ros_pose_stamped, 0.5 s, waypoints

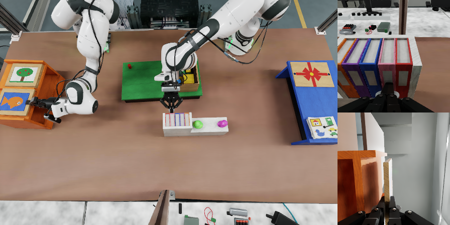R 524 -709 235, -6 -100 1, 0 1 100, 9. L 561 35 167, 84 2 -55, 2 -100 0, 0. Camera 853 32 1049, -32 -1 -95, 0 100 -1
right_pose: {position: {x: 0.5239, y: -0.7089, z: 0.2351}, orientation: {x: 0.703, y: -0.021, z: -0.019, w: 0.710}}
right_gripper: {position: 0.0090}
left_pose: {position: {x: 0.5611, y: 0.0346, z: 0.1665}, orientation: {x: -0.880, y: -0.010, z: -0.475, w: 0.007}}
left_gripper: {position: 0.0000}

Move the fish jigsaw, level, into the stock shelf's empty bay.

right_pose: {position: {x: 0.5217, y: -0.7106, z: 0.2354}, orientation: {x: 0.705, y: -0.021, z: -0.019, w: 0.709}}
right_gripper: {position: 0.0002}
left_pose: {position: {x: 0.5611, y: 0.0346, z: 0.1666}, orientation: {x: -0.880, y: -0.009, z: -0.476, w: 0.008}}
left_gripper: {position: 0.0001}
